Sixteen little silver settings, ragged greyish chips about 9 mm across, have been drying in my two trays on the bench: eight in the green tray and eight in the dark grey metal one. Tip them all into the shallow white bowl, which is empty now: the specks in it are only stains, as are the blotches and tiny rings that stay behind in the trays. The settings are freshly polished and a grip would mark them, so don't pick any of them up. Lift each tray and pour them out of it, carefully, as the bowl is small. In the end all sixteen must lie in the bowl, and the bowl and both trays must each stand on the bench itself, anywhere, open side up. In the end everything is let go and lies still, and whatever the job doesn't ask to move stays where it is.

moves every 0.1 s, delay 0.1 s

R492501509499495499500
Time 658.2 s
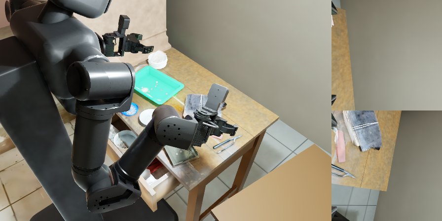C546 R549676412545559566582500443108e454670346 L485673535584526548550500413107e371673459

R485501517498491497500
R478503523497487496491
R475505526496485496491e505489476
R481504519497489497492e508491479
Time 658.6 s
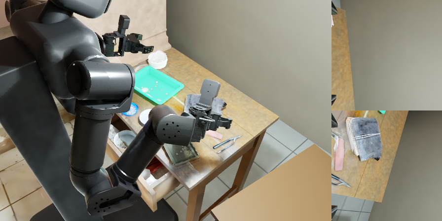C546 R543677420539559571589495455104e454668342 L485673535584526548550500413107e371673459

R481504519497489497492
R477506524496487496494
R481505520497489497500
R480506520497488497493
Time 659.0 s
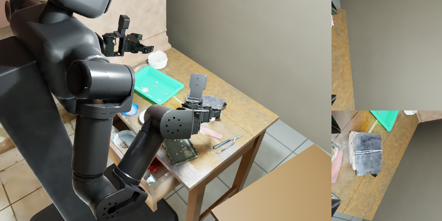C546 R535678428530561574595489471094e459665336 L485673535584526548550500413107e371673459

R478507523497486496494
R482507519498489497500
R483507519497490497493
R479509523496487496494
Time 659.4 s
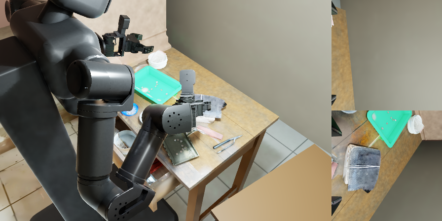C546 R527681437520562576598483488088e464663333 L485673535584526548550500413107e371673459

R482507520497489497500
R482508520498489496493
R479510524497487495494
R482509520497489497500
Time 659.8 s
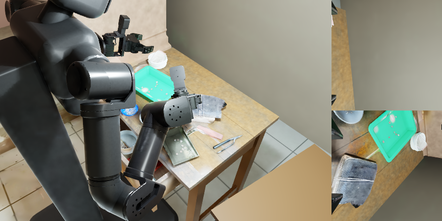C546 R520683444512564576598479503082e471662332 L485673535584526548550500413107e371673459

R483508521498489497493
R479511524497487496494
R482510520497489497500
R482510520497488496493
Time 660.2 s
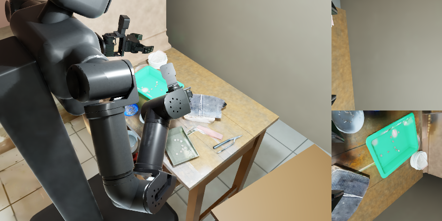C546 R511688454501567574594474522073e481663336 L485673535584526548550500413107e371673459

R480512523497487495494
R482511520498489497500
R482511521498488497493
R480514523497487496494
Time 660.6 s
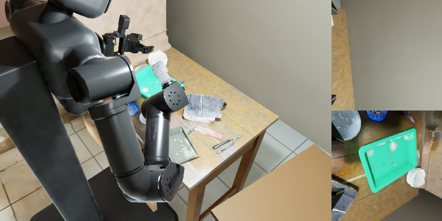C546 R503693462493570571588471538066e488663341 L485673535584526548550500413107e371673459

R483512520497489496500
R482512521497489496493
R481513522498488496494
R482512521498489497495
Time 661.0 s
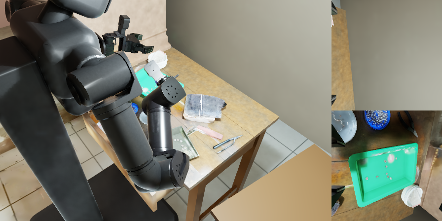C546 R496698470485574566578468554059e494664350 L485673535584526548550500413107e371673459

R491508512498494498500
R492506511499495498494
R491507511499494498494
R491506511499495499500
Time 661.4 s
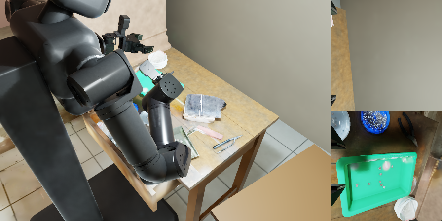C546 R491702475481576562571467562053e497665356 L485673535584526548550500413107e371673459

R494505509499496499500
R494504507500496499500
R495504505500497499500
R497503504499498499500
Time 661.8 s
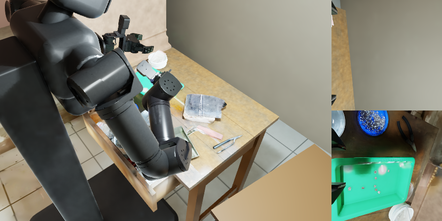C546 R488704478478577560567467566051e498665360 L485673535584526548550500413107e371673459

R497502505
R497502505500498499500
R496503504
R497502504500498499500
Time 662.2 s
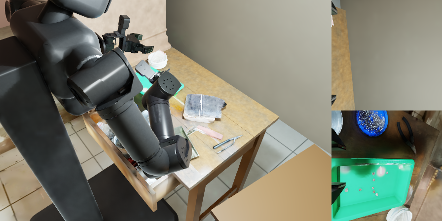C546 R487705480477577559565467568051e498666362 L485673535584526548550500413107e371673459

R498501503
hold
hold
hold
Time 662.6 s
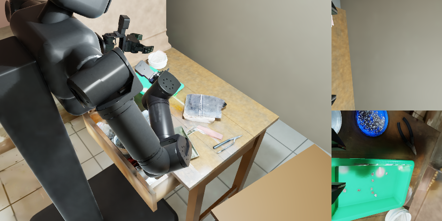C546 R486706481477577559564466569051e498666363 L485673535584526548550500413107e371673459

hold
R495507506
R490514512
R488523517499499500500
R490527519
R494518511
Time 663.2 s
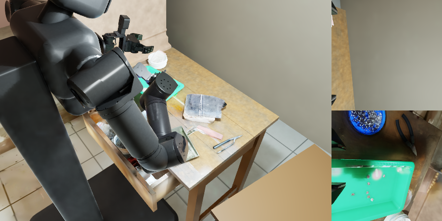C546 R483713486477578558563466570051e496668367 L485673535584526548550500413107e371673459

R498516507500499501500
R502520510
R504522509
R504518507
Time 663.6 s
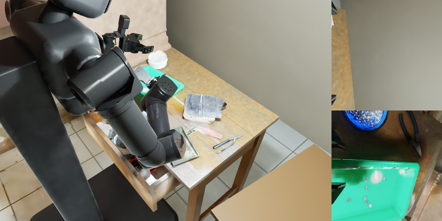C546 R482720490476578558562467571051e494669372 L485673535584526548550500413107e371673459

R504515505500499500500
R504512504
R503506503500500500460
R500502501500500500460
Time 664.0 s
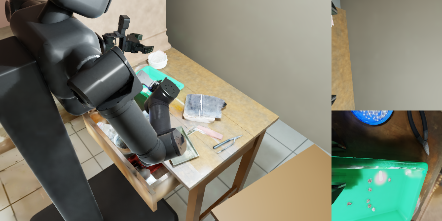C546 R484726492475578558562467571045e494669374 L485673535584526548550500413107e371673459

R500501500500500500461
R500500500500500500479
R501500500500501500493
hold
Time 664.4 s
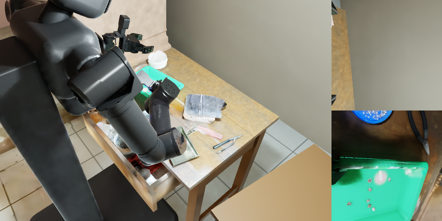C546 R484726492475578558562466571004e494669374 L485673535584526548550500413107e371673459

hold
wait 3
R500494500
R500488500
R500474501
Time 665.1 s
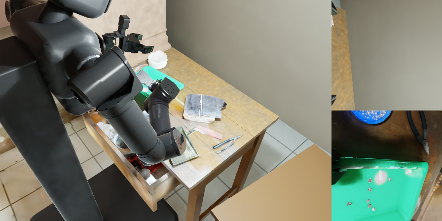C546 R484725492475578557562467571004e494669374 L485673535584526548550500413107e371673459

R501462501
R501472503
R503488504
R502497501
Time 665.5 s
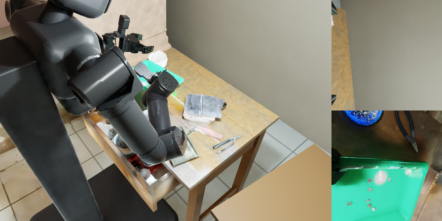C546 R483716492475578558562467571004e495668374 L485673535584526548550500413107e371673459

R502497501
R502497502
R502498502
R502498501
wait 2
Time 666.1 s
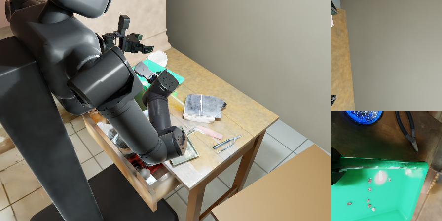C546 R484715492475578558562467571004e496668373 L485673535584526548550500413107e371673459

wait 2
R509494491501498496497
R518489482502496493497
R524489477501495492497
R525490476501495493497
R524490477501496493497
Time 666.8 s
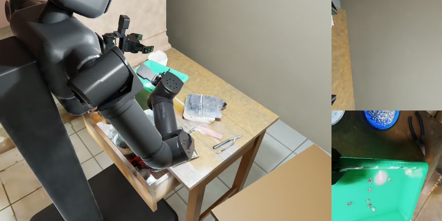C546 R491711485479579558554460574004e501665366 L485673535584526548550500413107e371673459

R524491476501496493497
R523492474501495492497
R524494474501495492497
R523493475501495492497
